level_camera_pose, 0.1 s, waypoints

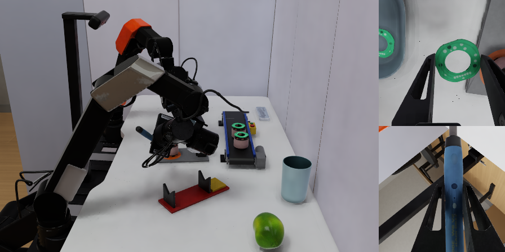R -97 453 958, -41 51 76, -20 76 -62, 15. L -35 488 1166, 29 95 6, 23 -1 -97, 40. Camera 573, 0 40 92, 100 0 0
R476613489459551576480576438015 L491622541529595506523499403040

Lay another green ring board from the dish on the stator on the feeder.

R476613489459550576480576439000 L490621531530596501504500400034
